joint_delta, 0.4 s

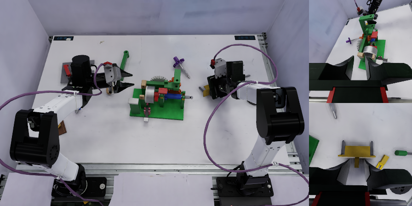R joints 4 104 54 -1 -12 -14, 417 -250 28, 60 25 -76, 38 -92 0, 43. L joints -8 89 50 16 65 41, 371 114 193, 27 -95 -17, -92 -20 -32, 34. Camera -155 3 955, 48 2 -88, 0 -100 -2

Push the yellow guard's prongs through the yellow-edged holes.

R500499494505501500457 L500500500500500500501
